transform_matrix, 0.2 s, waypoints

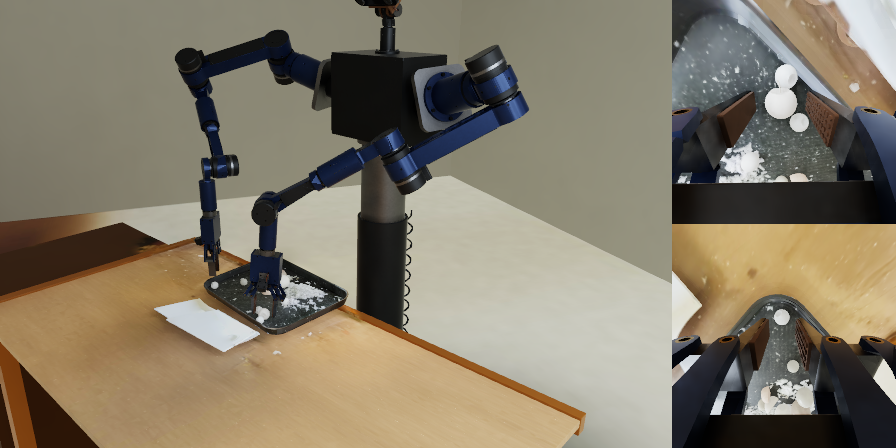R 401 -301 75, 0 0 -100, -70 -71 0, 28. L 399 -33 35, 6 -7 -100, 65 -75 9, 51. Base. Camera 1229 1228 846, -62 -71 -34, -75 66 0
right matrix: 0.715 -0.699 -0.001 0.401 -0.699 -0.715 0.005 -0.301 -0.004 -0.003 -1.000 0.075; gripper: 0.028
left matrix: 0.756 0.652 0.056 0.399 0.654 -0.753 -0.070 -0.033 -0.004 0.089 -0.996 0.035; gripper: 0.051
base: 0.000 0.000 0.000

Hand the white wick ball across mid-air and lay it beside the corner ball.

right matrix: 0.709 -0.705 0.003 0.401 -0.705 -0.709 0.000 -0.301 0.002 -0.002 -1.000 0.075
left matrix: 0.756 0.652 0.055 0.397 0.655 -0.753 -0.071 -0.033 -0.004 0.090 -0.996 0.030; gripper: 0.053
